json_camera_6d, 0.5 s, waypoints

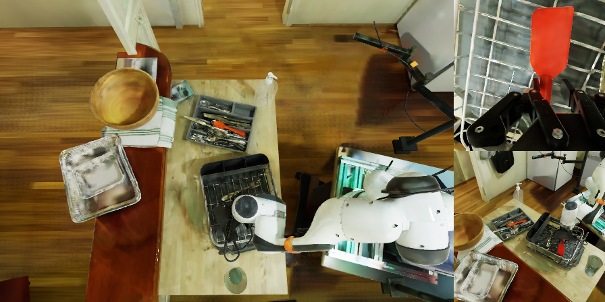R 62 271 1116, 0 30 95, -45 -85 27, 31. Camera 1239, 0 -29 -96
{"arm": {"position": [0.062, 0.271, 1.116], "rotation": [-0.891, 0.434, -0.133, -0.454, -0.850, 0.266], "gripper": 0.031}}

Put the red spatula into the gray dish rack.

{"arm": {"position": [0.060, 0.270, 1.115], "rotation": [-0.892, 0.430, -0.137, -0.451, -0.852, 0.264], "gripper": 0.032}}
